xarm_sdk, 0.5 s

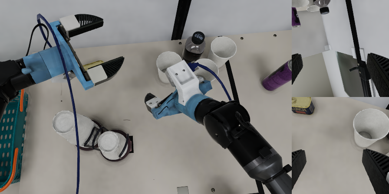R 366 -115 175, 58 32 -75, 40 -91 -8, 85. L 456 20 304, 45 -86 -24, 89 40 21, 95. Camera 166 -40 720, 32 -3 -95, -11 -99 -1
right.set_servo_cartesian([365.8, -114.7, 175.3, -174.2, -41.1, 20.1])
right.set_gripper_position(756)
left.set_servo_cartesian([456.0, 19.9, 304.3, 138.8, 71.1, 74.5])
left.set_gripper_position(844)

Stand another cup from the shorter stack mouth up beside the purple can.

right.set_servo_cartesian([320.0, -63.8, 178.4, -176.2, -40.2, 32.0])
right.set_gripper_position(768)
left.set_gripper_position(847)
